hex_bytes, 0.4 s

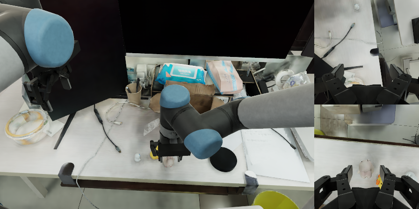R 45 647 409, 0 100 0, -100 0 -4, 53. L -271 389 436, -1 100 0, -23 0 -97, 85. Camera 720, 0 69 72, 100 0 0

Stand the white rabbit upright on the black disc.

8078038058017F67FEDA9800800800800800800000
